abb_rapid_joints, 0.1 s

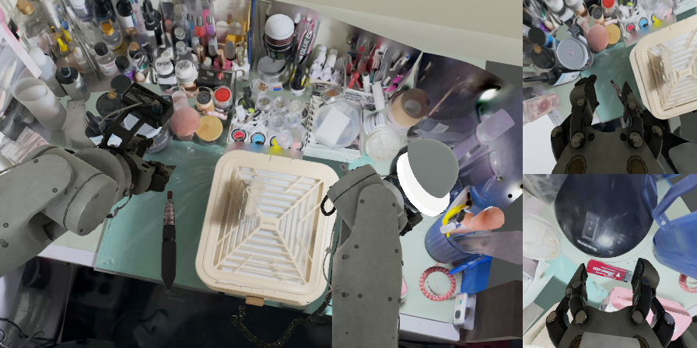R joints -61 -110 95 -69 -107 52 58, 493 -195 10, 30 -33 -89, -75 -66 -1, 82. L joints 38 -35 -28 -106 24 22 -54, 467 208 150, 46 -20 -86, -39 -92 1, 41. Camera 197 3 1027, 30 4 -95, 14 -99 0
T_ROB_R: MoveAbsJ [-61.0,-110.0,94.8,-68.5,-107.2,52.3,58.5], vmax, fine, tool0;
T_ROB_R: g_MoveTo 81.9;
T_ROB_L: MoveAbsJ [37.8,-35.5,-28.5,-106.2,23.9,22.3,-53.7], vmax, fine, tool0;
T_ROB_L: g_MoveTo 40.6;

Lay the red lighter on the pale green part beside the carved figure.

T_ROB_R: MoveAbsJ [-61.1,-110.0,94.8,-68.6,-107.0,52.3,58.3], vmax, fine, tool0;
T_ROB_R: g_MoveTo 65.8;
T_ROB_L: g_MoveTo 41.7;
